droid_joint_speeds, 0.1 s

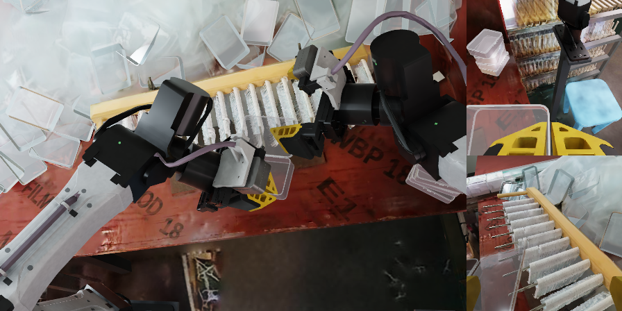R joints 30 89 65 -6 -43 -16, 315 7 247, 20 91 -35, 97 -24 -8, 94. L joints -32 78 63 -46 57 54, 181 35 225, -22 -85 -48, -97 22 5, 2. Camera -4 -4 933, 32 12 -94, 4 -99 -12

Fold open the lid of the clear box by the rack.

[-0.10, 0.08, -0.22, 0.30, -0.07, -0.03, 0.00, 0.00, -0.01, -0.02, 0.03, -0.01, 0.01, 1.00]
